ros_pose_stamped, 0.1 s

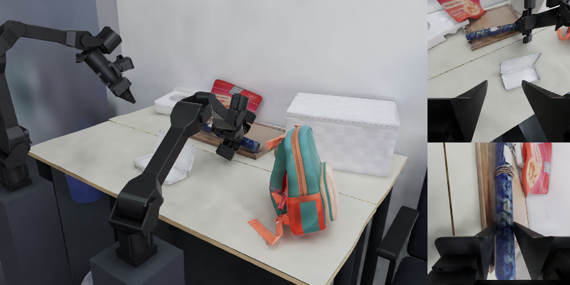R 657 -72 55, 72 36 -59, 67 -13 73, 28. L 384 180 233, 51 -27 -82, -45 -89 1, 62. Camera -426 -775 601, 73 55 -40, 60 -80 0
right_pose: {position: {x: 0.6573, y: -0.0717, z: 0.0553}, orientation: {x: 0.619, y: 0.642, z: 0.427, w: 0.149}}
right_gripper: {position: 0.0282}
left_pose: {position: {x: 0.3841, y: 0.1805, z: 0.2331}, orientation: {x: 0.927, y: -0.221, z: 0.293, w: 0.076}}
left_gripper: {position: 0.0617}

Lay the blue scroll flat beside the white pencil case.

right_pose: {position: {x: 0.6510, y: -0.0708, z: 0.0694}, orientation: {x: 0.596, y: 0.633, z: 0.458, w: 0.185}}
right_gripper: {position: 0.0000}
left_pose: {position: {x: 0.3806, y: 0.1844, z: 0.2405}, orientation: {x: 0.930, y: -0.221, z: 0.282, w: 0.076}}
left_gripper: {position: 0.0673}
